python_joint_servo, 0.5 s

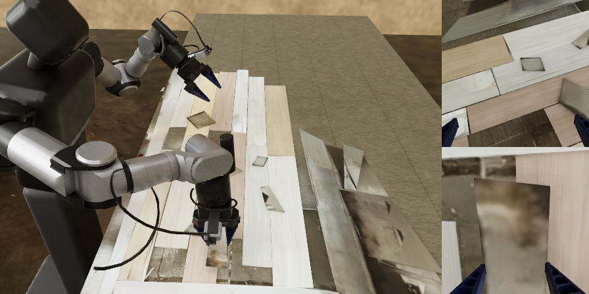R joints -84 -46 71 -66 -79 82 39, 495 -218 54, 8 -17 -98, -100 -2 -8, 53. L joints -14 48 29 -132 60 89 83, 433 311 238, 77 -23 -60, -29 -96 -2, 103. Camera 565 -887 875, -7 80 -59, 100 8 -1
right.servo_j([-1.464, -0.807, 1.232, -1.147, -1.376, 1.439, 0.684])
right.gripper.move(0.053)
left.servo_j([-0.253, 0.834, 0.499, -2.311, 1.048, 1.548, 1.452])
left.gripper.move(0.103)

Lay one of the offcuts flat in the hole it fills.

right.servo_j([-1.461, -0.780, 1.237, -1.046, -1.371, 1.407, 0.587])
right.gripper.move(0.046)
